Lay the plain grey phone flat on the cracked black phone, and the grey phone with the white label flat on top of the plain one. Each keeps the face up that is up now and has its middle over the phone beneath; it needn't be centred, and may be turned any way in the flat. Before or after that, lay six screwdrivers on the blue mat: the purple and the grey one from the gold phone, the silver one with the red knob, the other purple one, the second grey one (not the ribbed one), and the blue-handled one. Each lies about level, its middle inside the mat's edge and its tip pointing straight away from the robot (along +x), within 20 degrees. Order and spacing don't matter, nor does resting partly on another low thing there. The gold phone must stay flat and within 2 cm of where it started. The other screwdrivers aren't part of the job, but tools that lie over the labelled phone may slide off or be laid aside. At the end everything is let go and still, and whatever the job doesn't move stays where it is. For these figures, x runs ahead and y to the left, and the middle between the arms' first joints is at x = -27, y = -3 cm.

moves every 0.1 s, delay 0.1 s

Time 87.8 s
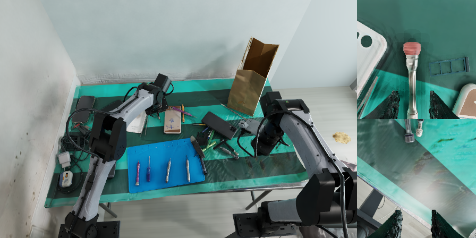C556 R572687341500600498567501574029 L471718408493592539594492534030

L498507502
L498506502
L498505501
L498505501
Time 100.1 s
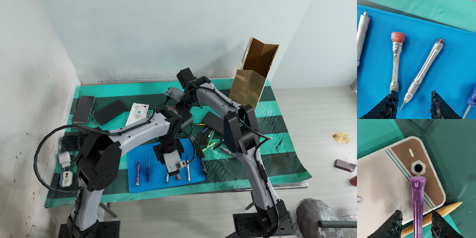C556 R499714406470593523542491590029 L489707335503597477407494464042

R500498502 L451466490503484503540
R500498502 L452467492505483503522
R501499501 L453467493506483502513
R500498501 L454469493506483502500
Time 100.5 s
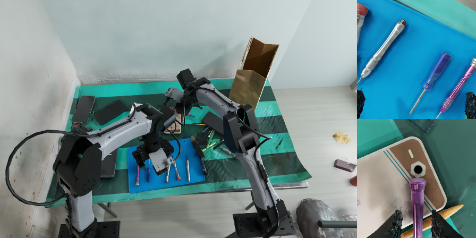C556 R499715407470592523542491590029 L474704333502597478415489448093

R501499501 L454470494506483501500
L454471494507483501500
R501499501 L455472494507484501500
L455473494507484501500
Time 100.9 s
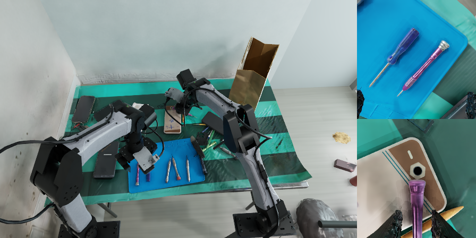C556 R499715407469592524542491590029 L460701333501598481427488432094

L455474494507484501500
R502500499 L455475492506484502500
R502500499 L455475492506485502500
R502500499 L455476490506485502500
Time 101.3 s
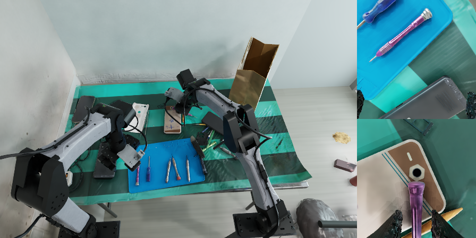C556 R498715407469592524542490590029 L446698333502599485442489419094

R503501498 L455476488506485502500
R503501498 L454477487506485502500
R503501498 L455477487505485502500
R503501498 L457478487505486502500
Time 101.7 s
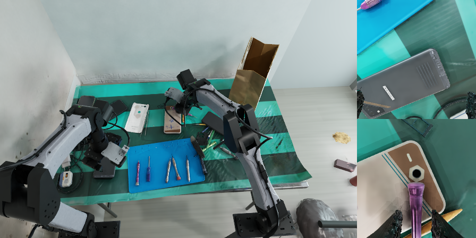C556 R498715407468591525542490590029 L431696334503599490460492409094

R503501498 L461479486504488502500
R503502498 L466479485504491502500
R503502498 L472480485504494501500
R503502498 L483481486504498501500
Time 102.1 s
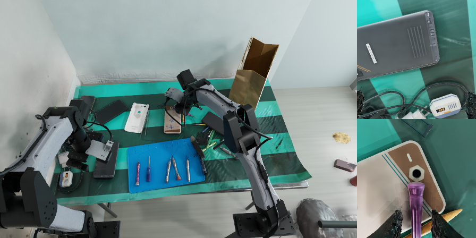C556 R498715407468591525542490590029 L418695334502600493478494403094

R503502498 L487482486503499501500
R502502498 L489482486503500501500
R502502498 L488482487503499500500
R502502498 L490481487504499500500
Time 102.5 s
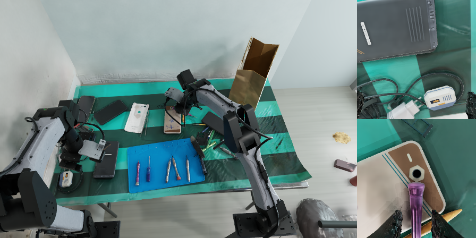C556 R498715407468591525542490590029 L412694333502600494484494401094

R502501499 L494481488504501501500
R502501500 L495481488504501501500
R502501500 L495481489504501501500
L493481489504500501500
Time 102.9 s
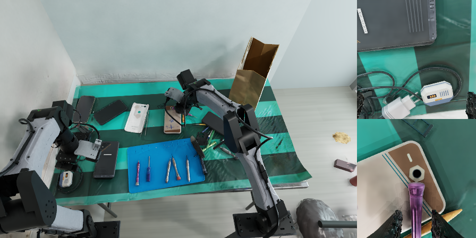C556 R498715407468591525542490590029 L409694333502600494488495401094

L495481489504501501500
L499481490504502501500
L501481490504503501500
L502481491504503501500
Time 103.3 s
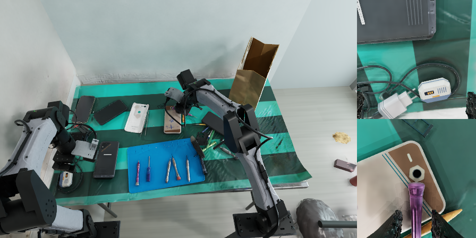C556 R498715407468591525541490590029 L407694332502600494490495401094

L502481491504503501500
L502481491504503501500
L502482492504503501500
L502486494503502500500
